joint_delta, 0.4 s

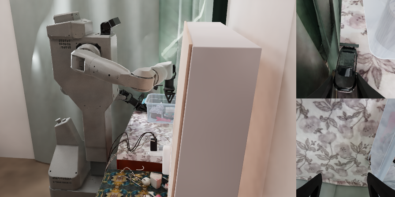R joints -83 -34 93 107 10 23 85, 498 -3 231, 1 -1 -100, -11 99 -1, 61. L joints -48 1 15 -126 5 23 12, 302 322 15, 83 0 -55, 0 -100 0, 33. Camera 560 -1747 873, -11 93 -34, 99 12 0

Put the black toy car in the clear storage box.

R500500500500500500500501 L479498505478504501502467
